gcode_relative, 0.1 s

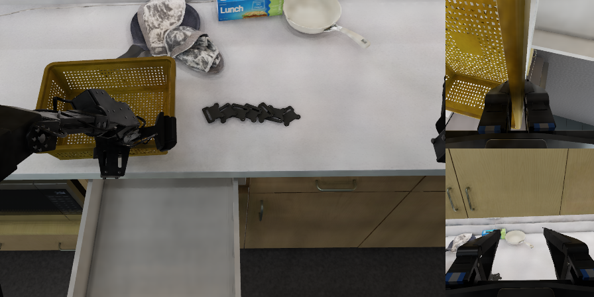R 293 -294 463, 100 -1 4, -1 -100 -1, 67. L 412 283 109, 22 42 -88, -97 -4 -26, 11. Camera -15 15 845, 50 1 -87, -1 -100 -2

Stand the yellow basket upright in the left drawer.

T2 G91 G1 X0.0 Y0.6 Z-0.3 A0.0 B0.0 C0.0 S0.0
